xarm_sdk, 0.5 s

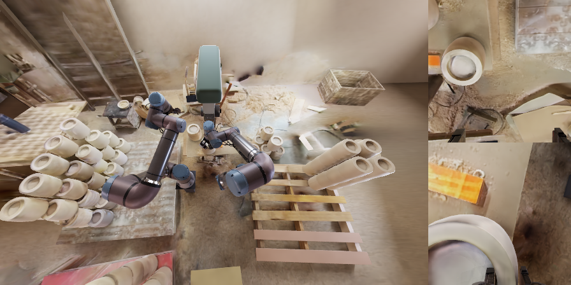R 252 19 460, 0 0 -100, -97 -26 1, 28. L 382 298 750, 48 2 -88, -1 100 2, 88. Camera -340 -8 1534, 51 -1 -86, -1 -100 0
right.set_servo_cartesian([252.4, 19.0, 460.5, 179.7, -0.1, -75.1])
right.set_gripper_position(270)
left.set_servo_cartesian([382.2, 298.0, 750.0, 178.6, 28.9, 179.8])
left.set_gripper_position(850)

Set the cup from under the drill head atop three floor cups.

right.set_servo_cartesian([243.7, -9.2, 497.9, 179.9, -0.1, -75.1])
right.set_gripper_position(0)
